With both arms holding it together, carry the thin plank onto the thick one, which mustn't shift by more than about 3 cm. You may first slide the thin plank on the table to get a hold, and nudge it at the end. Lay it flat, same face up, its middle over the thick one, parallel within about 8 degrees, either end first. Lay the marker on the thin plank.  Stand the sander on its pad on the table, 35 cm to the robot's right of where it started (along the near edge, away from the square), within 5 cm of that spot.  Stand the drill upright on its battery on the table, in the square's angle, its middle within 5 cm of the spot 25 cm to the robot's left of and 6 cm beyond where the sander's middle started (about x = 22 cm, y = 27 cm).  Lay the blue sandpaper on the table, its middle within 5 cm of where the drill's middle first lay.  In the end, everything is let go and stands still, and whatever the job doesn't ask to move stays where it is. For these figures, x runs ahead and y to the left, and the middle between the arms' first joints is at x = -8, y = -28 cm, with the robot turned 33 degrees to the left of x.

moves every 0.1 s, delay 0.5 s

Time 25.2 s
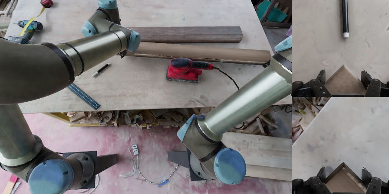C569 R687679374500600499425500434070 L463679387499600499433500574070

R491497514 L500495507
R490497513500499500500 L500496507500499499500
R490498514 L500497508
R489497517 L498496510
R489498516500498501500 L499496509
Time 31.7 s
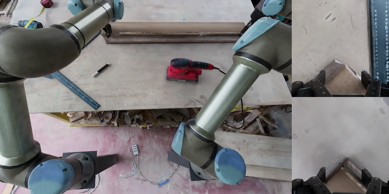C569 R663678429501600499429500430070 L439678421500600500424500565070

R495499502 L505499501
R495499502 L505499501
R495499502 L505499501
R495499502 L505499501
R495499502 L505499501
R495499502 L505499500
R497499502501499501518 L502499500500500500518
R500499502501499501518 L500499500500500500518
R500497502501499501517 L500497501500500500518
R502495501 L498495500500500500506
R500490500 L499490501
R500485501 L500485500
R500481500 L500482501
R500480501 L500481500
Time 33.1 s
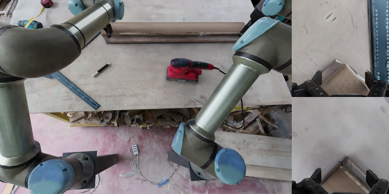C569 R662678429500600500429500429087 L439678421500600500424500565087

R500480501 L500482501
R500480501 L500481500
R500480501 L500481501
R500486500 L500487500
R500492501 L500494501
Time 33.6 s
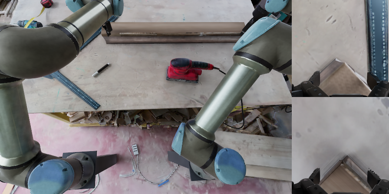C569 R662673429499600500429499429087 L439673421500600500424500565087

R500497500
R500498500
R500498500
R500497501
R500498501
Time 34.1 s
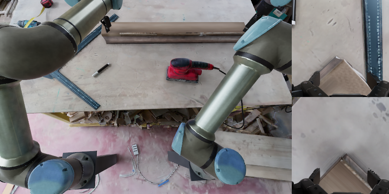C569 R662667429500600500429500429087 L439666421500600500424500565087

hold
hold
hold
L500500497
L501502488
L503505475
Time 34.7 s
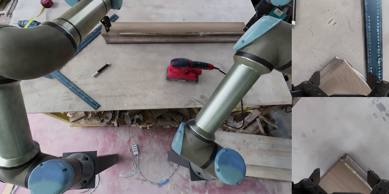C569 R662666430500600500429500429087 L439666421500600500424500565087

L504509462500501500500
L503512450500502500500
L502515440500503500500
L500517432
L498518428499503500500
L495518427
L494517431500503500500
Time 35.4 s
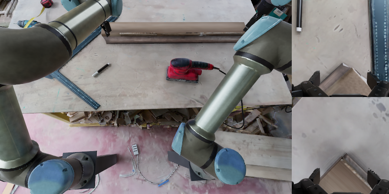C569 R662666430500600500429500429087 L440668412500600500425500566087

L493516439
L494513452
L496509469
L498504486
L500502496
